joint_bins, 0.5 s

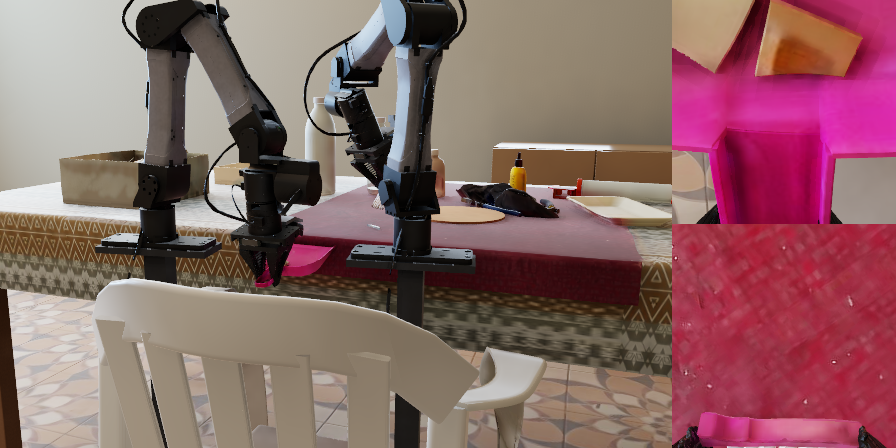R joints 34 82 57 -61 25 77, 240 -152 95, 28 -32 -91, -71 -71 4, 49. L joints -103 95 37 -33 -8 -95, -26 14 -44, 14 -1 -99, -15 -99 -2, 26. Camera -1063 -323 261, 96 20 -19, 21 -98 0

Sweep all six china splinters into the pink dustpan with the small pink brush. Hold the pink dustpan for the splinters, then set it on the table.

106 139 111 166 129 114 20 128 128 128 127 128 128 0
